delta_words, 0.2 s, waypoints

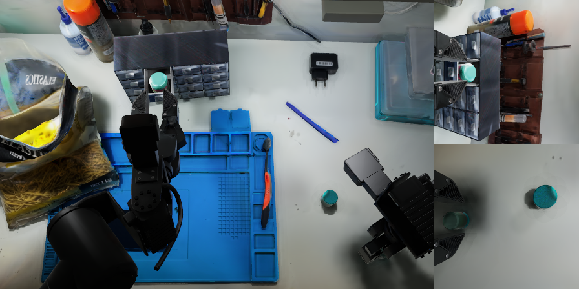R 276 831 69, 7 99 -12, 87 0 49, 43. L -127 701 309, -8 39 92, 100 0 8, 29. Camera 867, -3 95 30, 100 3 0

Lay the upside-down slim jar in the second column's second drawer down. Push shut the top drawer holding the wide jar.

R left 1 down 1 tipaway 0 close 26 L down 25 near 10 tipaway 0 close 1
